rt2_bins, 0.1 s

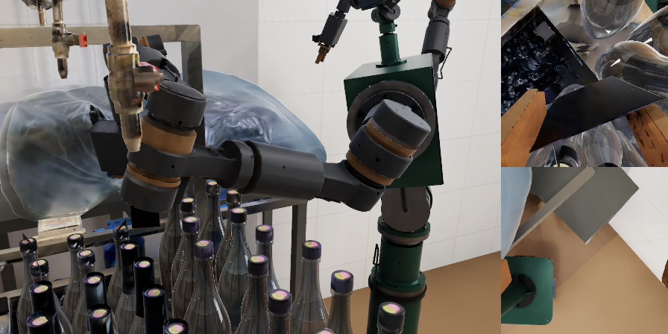R 327 -492 448, 37 3 -93, 2 -100 -2, 72. L 493 382 262, 2 -26 -96, -99 -11 1, 38. Base. Head 34 40. Camera -2 1135 606, 32 -89 -31, -94 -34 0

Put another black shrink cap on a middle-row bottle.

0 128 128 128 128 128 128 0 120 139 133 128 129 139 141 128 128 128 128 128
